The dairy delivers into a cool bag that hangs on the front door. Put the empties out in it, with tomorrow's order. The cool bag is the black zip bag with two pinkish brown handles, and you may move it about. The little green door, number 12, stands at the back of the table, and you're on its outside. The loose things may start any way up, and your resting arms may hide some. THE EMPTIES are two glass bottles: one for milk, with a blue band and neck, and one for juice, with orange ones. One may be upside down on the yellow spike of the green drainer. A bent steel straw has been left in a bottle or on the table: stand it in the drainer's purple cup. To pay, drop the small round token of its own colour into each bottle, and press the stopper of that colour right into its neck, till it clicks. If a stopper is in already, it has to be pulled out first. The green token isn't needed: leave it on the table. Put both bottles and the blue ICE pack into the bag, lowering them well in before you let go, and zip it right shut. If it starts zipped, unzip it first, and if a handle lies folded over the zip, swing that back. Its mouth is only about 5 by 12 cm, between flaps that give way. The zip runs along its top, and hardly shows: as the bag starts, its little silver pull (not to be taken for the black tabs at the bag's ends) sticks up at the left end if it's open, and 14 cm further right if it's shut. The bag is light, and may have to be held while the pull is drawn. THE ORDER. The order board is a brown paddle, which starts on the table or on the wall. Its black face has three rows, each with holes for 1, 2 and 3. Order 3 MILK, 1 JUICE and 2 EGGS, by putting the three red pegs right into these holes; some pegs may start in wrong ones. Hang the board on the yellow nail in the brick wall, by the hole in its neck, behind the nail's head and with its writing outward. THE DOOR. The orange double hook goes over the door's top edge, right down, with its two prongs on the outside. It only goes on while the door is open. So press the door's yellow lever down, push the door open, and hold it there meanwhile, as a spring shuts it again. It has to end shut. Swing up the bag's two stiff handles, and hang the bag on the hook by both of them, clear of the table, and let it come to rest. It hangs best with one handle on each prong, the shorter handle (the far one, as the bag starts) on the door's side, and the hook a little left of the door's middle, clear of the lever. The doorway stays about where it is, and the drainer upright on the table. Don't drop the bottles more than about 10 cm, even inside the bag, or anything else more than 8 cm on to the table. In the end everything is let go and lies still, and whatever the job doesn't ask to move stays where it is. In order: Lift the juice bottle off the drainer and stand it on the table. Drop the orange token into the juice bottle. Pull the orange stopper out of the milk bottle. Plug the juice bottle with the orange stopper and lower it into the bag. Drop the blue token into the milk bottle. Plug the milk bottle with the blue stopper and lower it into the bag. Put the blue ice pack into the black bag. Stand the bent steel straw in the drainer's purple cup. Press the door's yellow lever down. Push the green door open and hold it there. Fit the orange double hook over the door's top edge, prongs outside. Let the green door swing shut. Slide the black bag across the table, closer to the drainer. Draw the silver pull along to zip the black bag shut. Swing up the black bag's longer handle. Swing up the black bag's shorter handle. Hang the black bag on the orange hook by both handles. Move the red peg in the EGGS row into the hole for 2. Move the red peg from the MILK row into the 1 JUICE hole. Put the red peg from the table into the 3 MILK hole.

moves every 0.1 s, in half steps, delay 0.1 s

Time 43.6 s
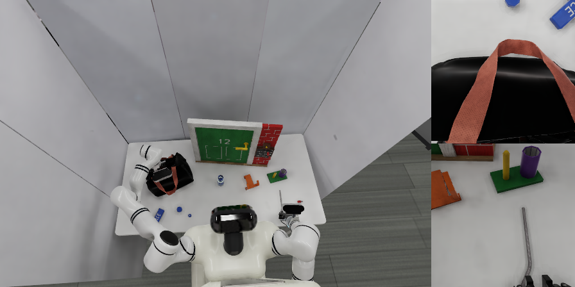C561 R589834323501587550600500499016e572754231 L414798375487598517409495459037e410720309

L499398476
L525440447496502498500
L552484421492504496500
L567530406488506494500
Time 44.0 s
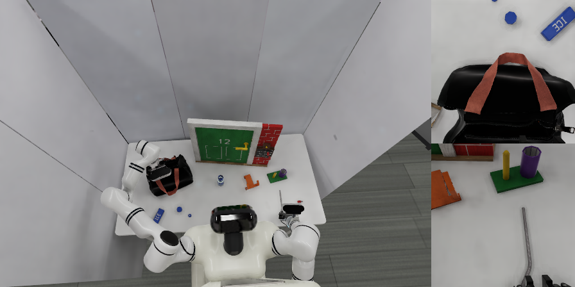C561 R589834323501587550600500499016e572754231 L421785365489598516408496461037e406715307

L568548410488506494500
L570566412488506494500e502560482
L570574414488506494500e508568482
L566584420490504494500
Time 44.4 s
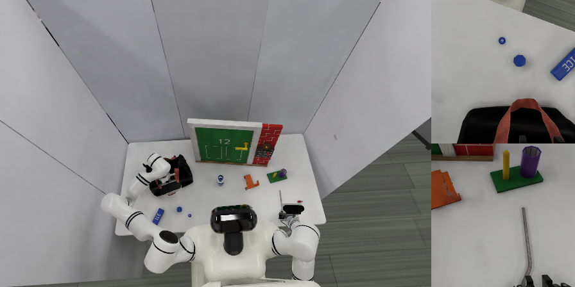C561 R589834323501587550600500499016e572754231 L435797348493599509407497464037e406724302

L564590424490506494500
L562594430490506494500
L560594436492504494500
L549582445494502494500
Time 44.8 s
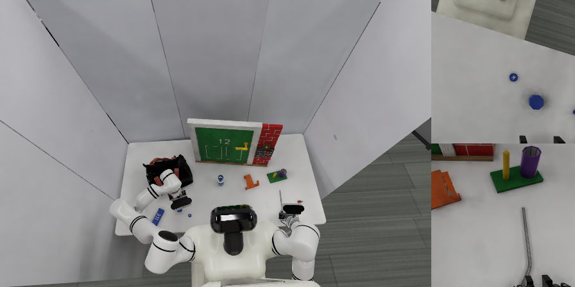C561 R589834323501587550600500499016e572754231 L447815334497600504405498467037e409736298

L543572453494502494500
L531556465
L525544473496502498500
L512522486
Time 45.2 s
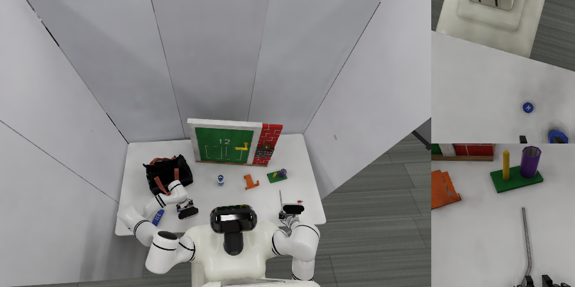C561 R589834323501587550600500499016e572754231 L454827326499600501405500469037e412743295

L504508494
hold
hold
L502524486
L505542478
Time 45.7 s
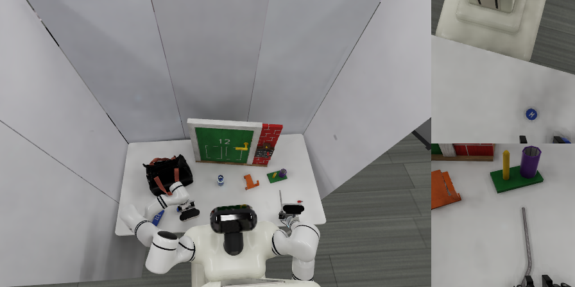C561 R589834323501587550600500499016e572754231 L455829325500600501405500470037e413745294

L505534478
L504528486
L502530488
L502530488
